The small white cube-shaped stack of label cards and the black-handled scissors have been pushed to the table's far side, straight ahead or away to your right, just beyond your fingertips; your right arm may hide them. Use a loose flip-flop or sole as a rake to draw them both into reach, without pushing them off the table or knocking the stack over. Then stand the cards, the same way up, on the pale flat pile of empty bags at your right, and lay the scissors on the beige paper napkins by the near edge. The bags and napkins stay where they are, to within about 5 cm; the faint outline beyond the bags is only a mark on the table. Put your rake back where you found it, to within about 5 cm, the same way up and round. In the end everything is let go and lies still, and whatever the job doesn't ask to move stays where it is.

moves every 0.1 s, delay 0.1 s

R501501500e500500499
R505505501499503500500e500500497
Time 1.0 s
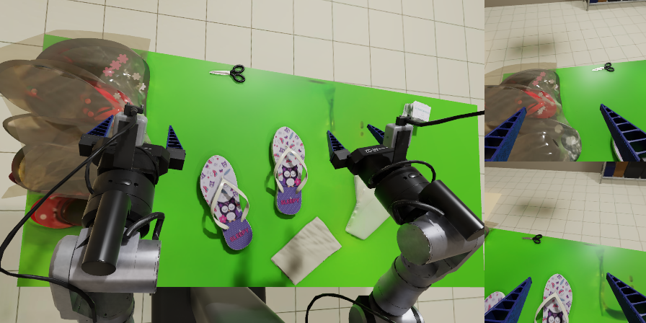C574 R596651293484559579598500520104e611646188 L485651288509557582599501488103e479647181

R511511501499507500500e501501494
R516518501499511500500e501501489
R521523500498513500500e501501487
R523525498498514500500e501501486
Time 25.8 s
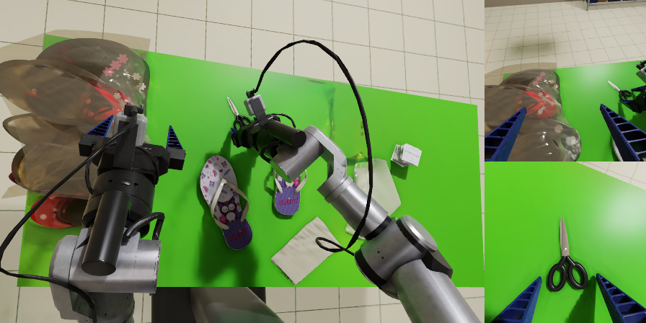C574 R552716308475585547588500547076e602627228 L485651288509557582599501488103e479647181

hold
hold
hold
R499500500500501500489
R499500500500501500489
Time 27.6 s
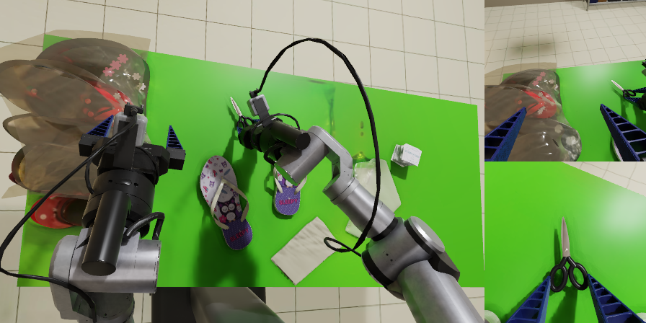C574 R553710306476585547589500546051e609628227 L485651288509557582599501488103e479647181

R513463472
R519471462
R522478456
R527490449
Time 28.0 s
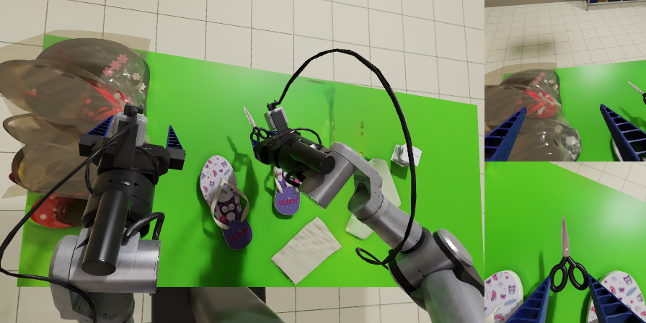C574 R560698293476585547589500546051e625628220 L485651288509557582599501488103e479647181

R528496448
R530500445
R529500445
R529500444
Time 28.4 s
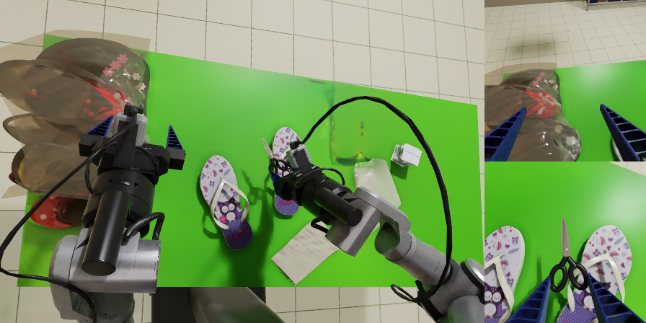C574 R572696271476585547589500546051e641628204 L485651288509557582599501488103e479647181

R529500444
R530500444
R529501445
R529501444
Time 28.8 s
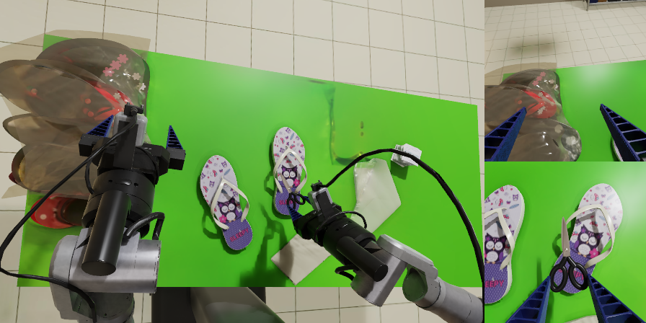C574 R585696249475585547588499547051e655620185 L485651288509557582599501488103e479647181

R530500444
R530503445
R530506446
R527516451
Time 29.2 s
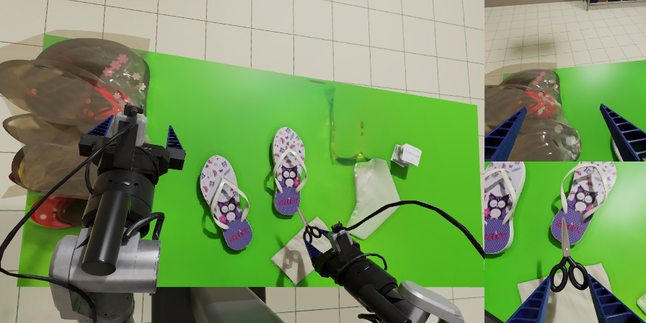C574 R596696227475584548588500547051e663606168 L485651288509557582599501488103e479647181

R524525456
R520532468
R515535477
R508528489
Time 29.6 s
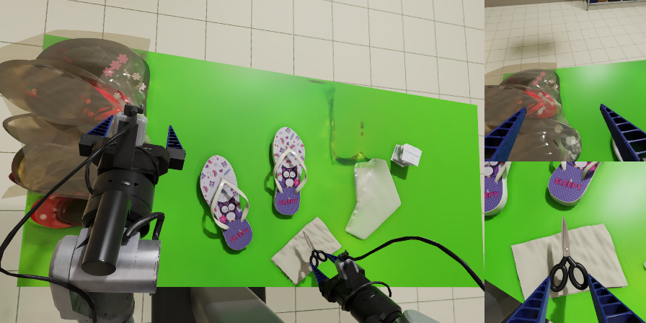C574 R604706211475584547588500547051e662600156 L485651288509557582599501488103e479647181

R504522494
R501512498
R501506500
R500502501
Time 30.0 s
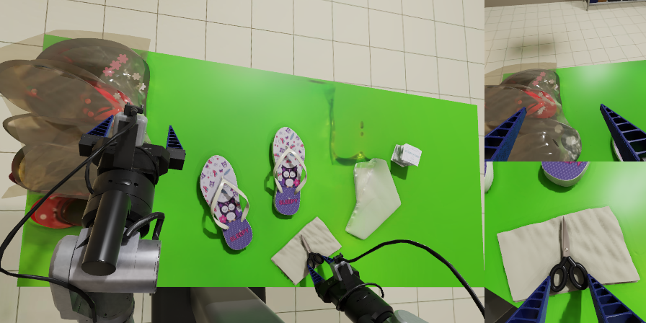C574 R606714209475585547589500546051e660603153 L485651288509557582599501488103e479647181

hold
hold
hold
hold
R499500500500500500526
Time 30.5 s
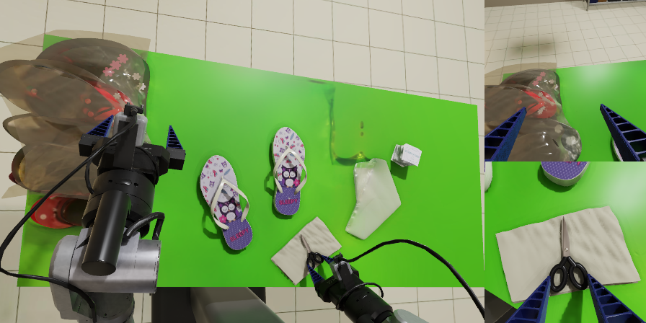C574 R606714209475585547589500546051e660604153 L485651288509557582599501488103e479647181

R499500500500500500526
R500500500500500500521
hold
hold
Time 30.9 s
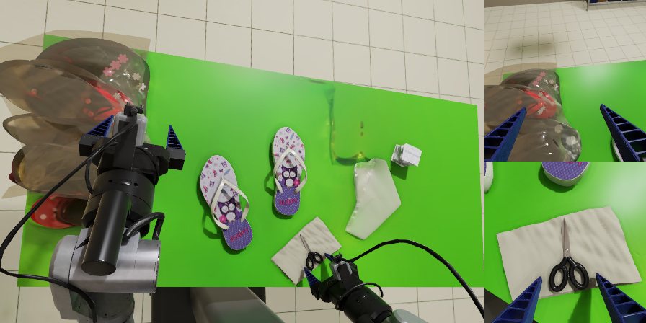C574 R606714209475585547589500546075e660604153 L485651288509557582599501488103e479647181

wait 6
R500495499
R501491498
R503479497
R504469497501501500500
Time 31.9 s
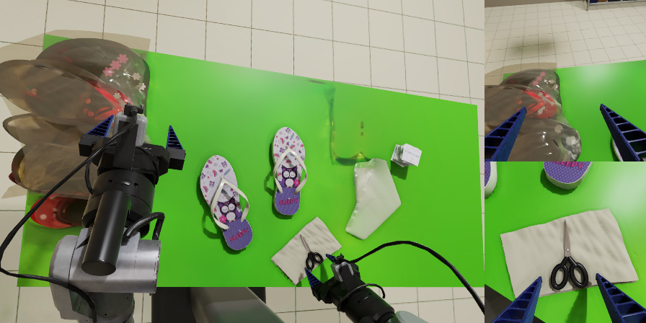C574 R606711209475585547588500547075e661601153 L485651288509557582599501488103e479647181

R510466504502503501500
R518468510502505502500
R528478524502507501500
R535488533501509500500
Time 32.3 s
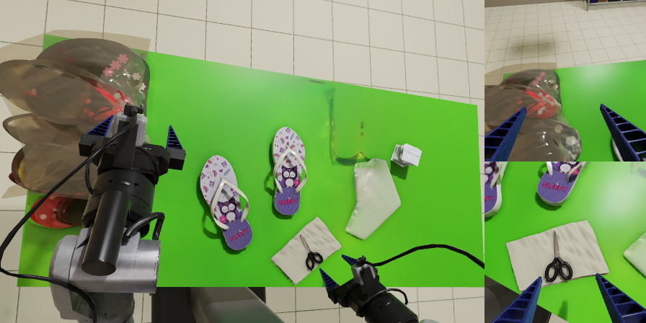C574 R612699212477583550591500541075e664589154 L485651288509557582599501488103e479647181

R541495540501511500507
R544499543501512500507
R545500546501512499507
R545500546501512499500
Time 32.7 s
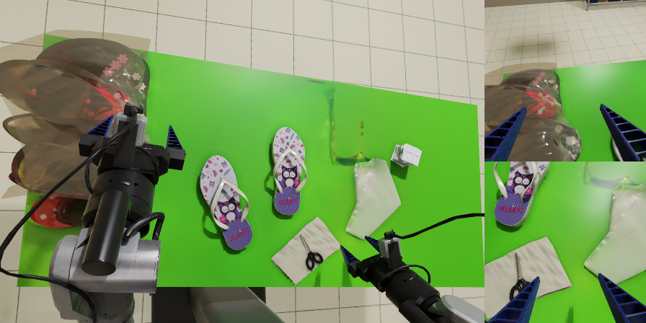C574 R629697227485583554597501525082e668584162 L485651288509557582599501488103e479647181

R545500546501512499505
R545500545501512499500
R544500545501512500505
R545500544501512500500
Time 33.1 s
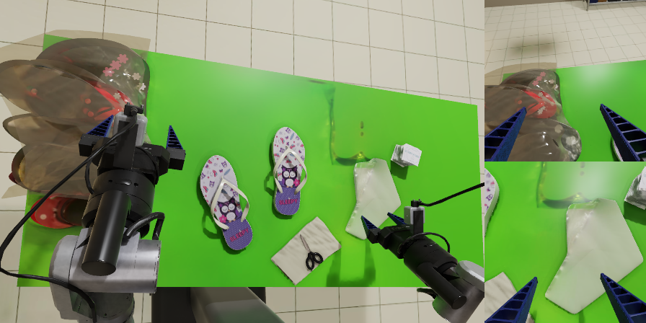C574 R648697245495583556600501508088e670583173 L485651288509557582599501488103e479647181

R545500545501512499500
R545500544501512499500
R545499545501512499505
R546499545501512499505
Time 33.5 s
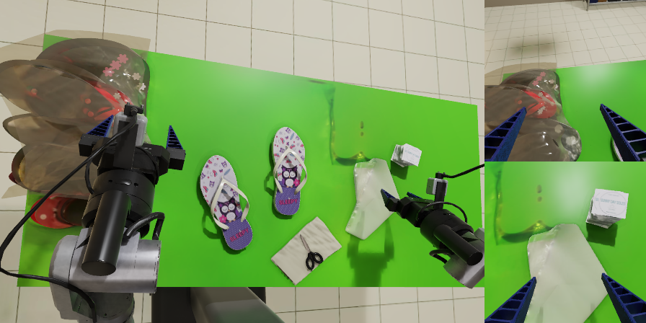C574 R666698262506583556599501489092e670585184 L485651288509557582599501488103e479647181

R541499540501511499500
R536500534501509499500
R524500524500506500500
R517499516500504499500e495501516
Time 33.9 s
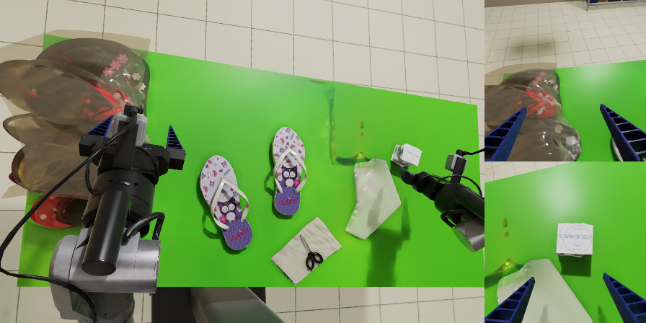C574 R682698276514582555597500475095e668588195 L485651288509557582599501488103e479647181

R508500508
R502500502
hold
hold
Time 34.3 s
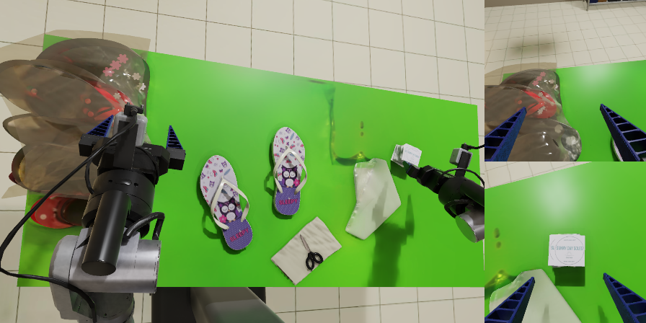C574 R685698279516582555596499473095e667589199 L485651288509557582599501488103e479647181

hold
R500504503
R501507505500501501500
R503514510500502500500
R505519515
R505524518500502500500
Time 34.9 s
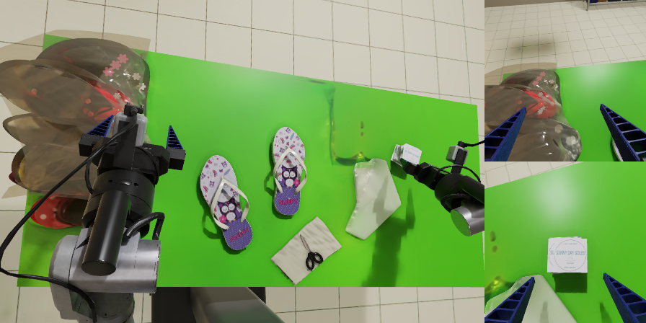C574 R686702282516582555596500472095e665593202 L485651288509557582599501488103e479647181

R508525520
R507522517
R508517513
R507510509
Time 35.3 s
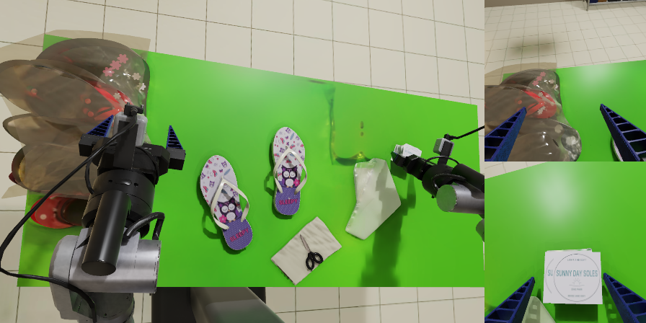C574 R687712289516582554596500471095e658605209 L485651288509557582599501488103e479647181

R505506504
R504503500500502500460
R501502499500502500460
R501501499500501500460
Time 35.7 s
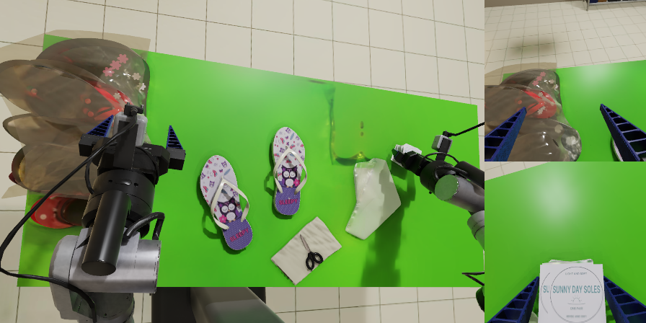C574 R689715291518582554595500469072e654610211 L485651288509557582599501488103e479647181

R500500500500499500460
R500500500500500500460
R501501499500500500460
R500501499500499500460
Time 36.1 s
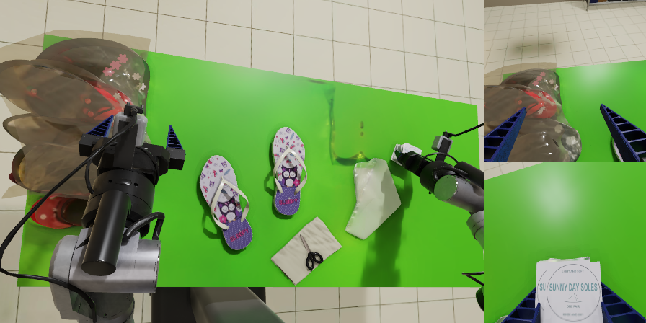C574 R689715291518582555595500469058e654610211 L485651288509557582599501488103e479647181

hold
hold
hold
hold
R500495498
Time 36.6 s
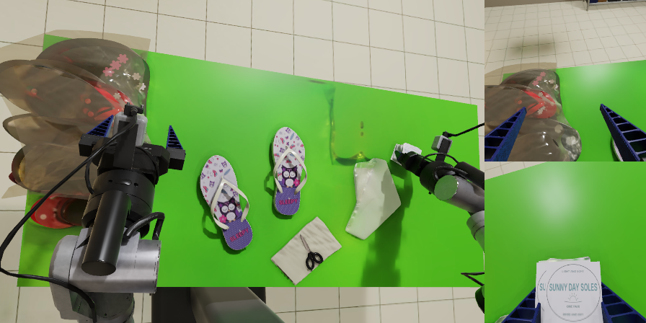C574 R689715291517582555595500469058e654609211 L485651288509557582599501488103e479647181

R500490497
R496482493
R491477490
R484481482
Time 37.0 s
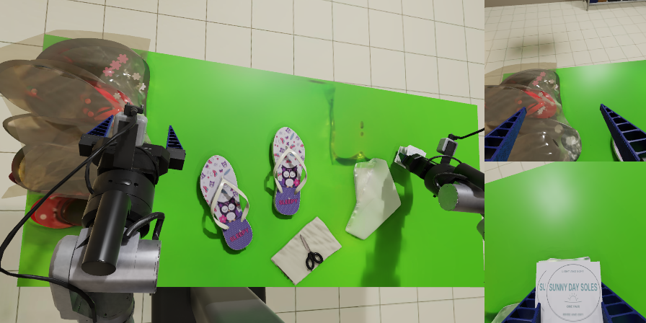C574 R689710288519582554595500467058e659603208 L485651288509557582599501488103e479647181

R483490484
R478489476
R472490465
R464495456
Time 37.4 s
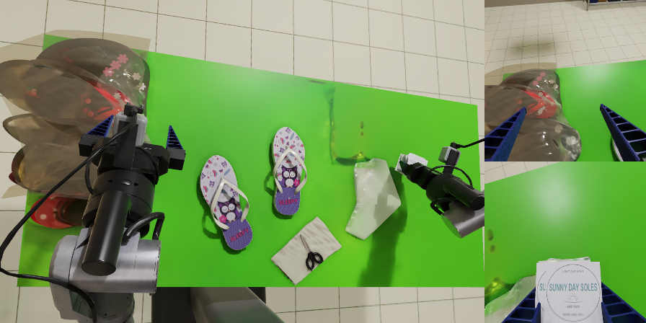C574 R682704279519582555595499469058e665594200 L485651288509557582599501488103e479647181

R462501455499500501490
R466502458
R473507470
R481512477
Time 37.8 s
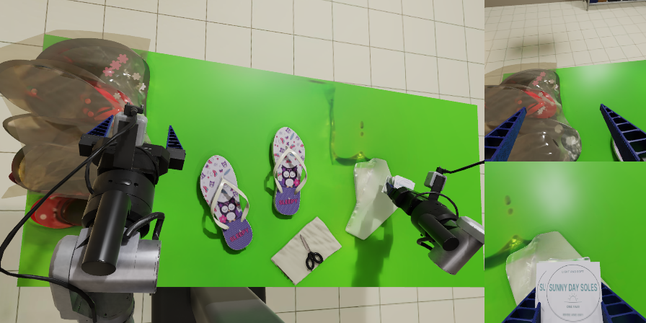C574 R669704262519582554595499468058e668593187 L485651288509557582599501488103e479647181

R490513489
R496514496
R500509500
R500505501
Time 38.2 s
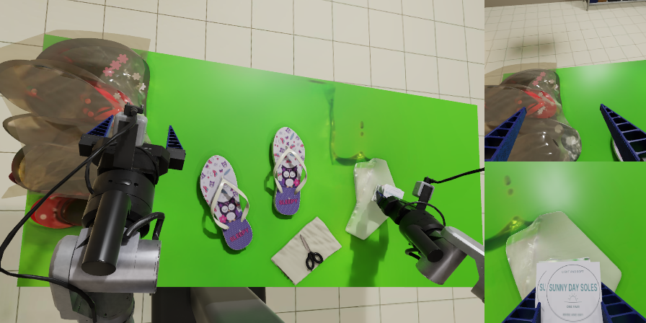C574 R665710257518582554595500468058e668597184 L485651288509557582599501488103e479647181

R499501503
R499499503
R498499503
R498499502
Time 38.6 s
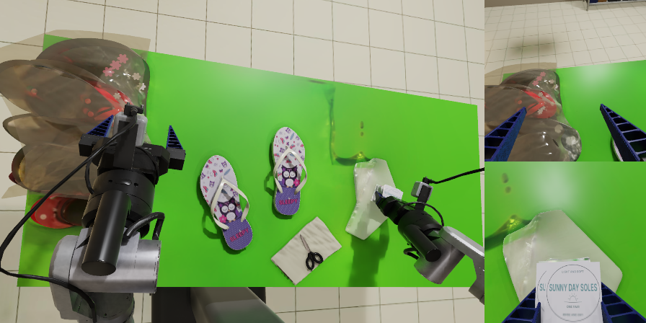C574 R665711257519582554595499468058e667598183 L485651288509557582599501488103e479647181

R498499502
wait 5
R500500500501500500536
R500500500501500500536
R501501498500501501529
R500501498499501501509
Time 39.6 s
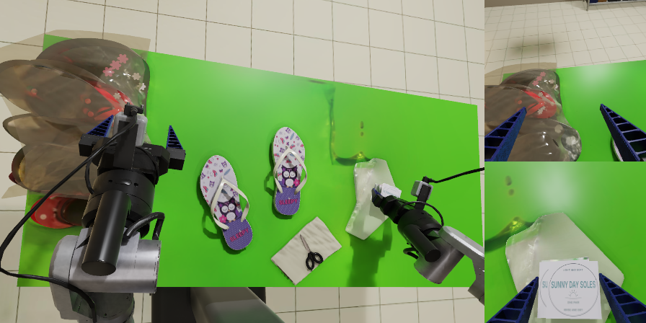C574 R665710258518582555595500469087e667598183 L485651288509557582599501488103e479647181

hold
hold
hold
R501496500
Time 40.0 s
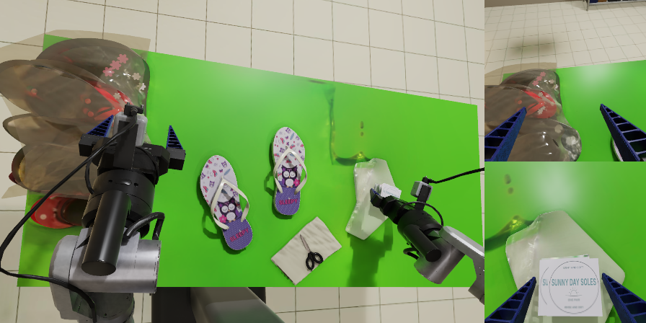C574 R664711258518582554595500468092e667598183 L485651288509557582599501488103e479647181

R500492499
R499482497
R498474494
R498469494
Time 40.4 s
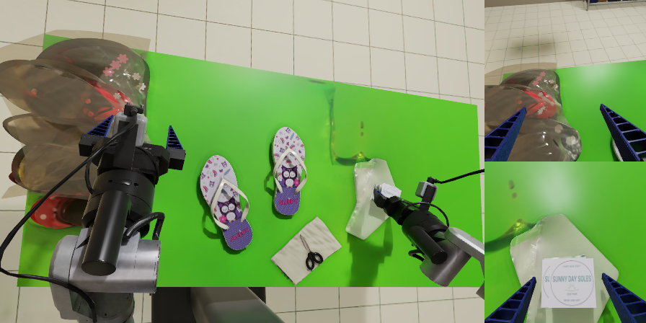C574 R665705257518582554595500468092e669593183 L485651288509557582599501488103e479647181

R497469494
R497477495
R497484496
R498493497
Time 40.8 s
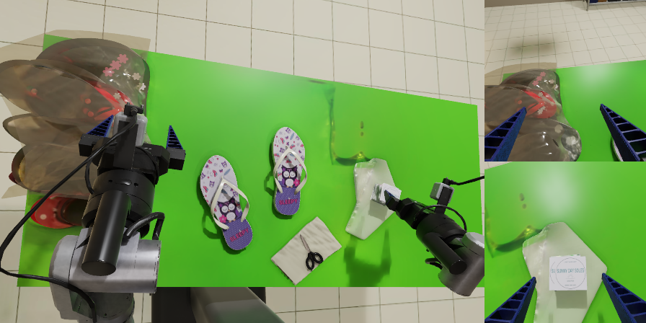C574 R664694256518582554595500468092e670581184 L485651288509557582599501488103e479647181

hold
hold
hold
hold
hold
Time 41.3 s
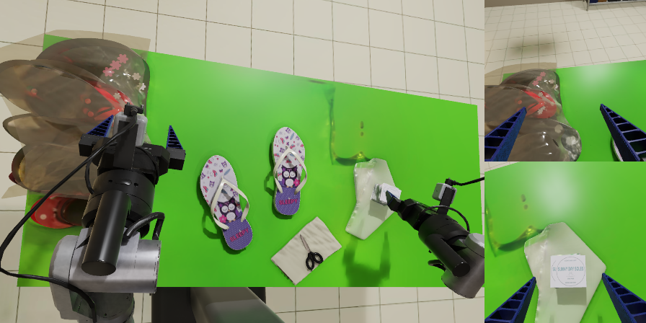C574 R664693256518582554595500468092e670579184 L485651288509557582599501488103e479647181

hold
hold
hold
hold
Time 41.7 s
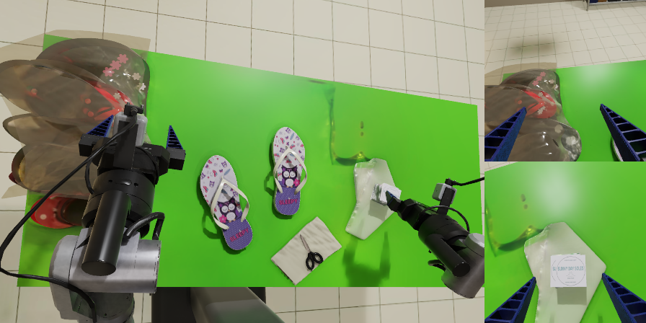C574 R664693255518582554595500468092e670579184 L485651288509557582599501488103e479647181

hold
hold
hold
hold
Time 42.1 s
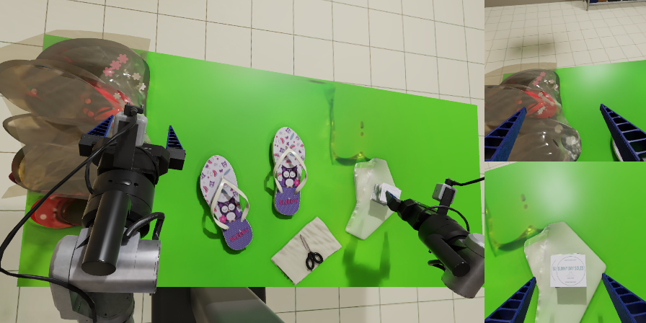C574 R664693255518582554595500468092e670579184 L485651288509557582599501488103e479647181

hold
hold
hold
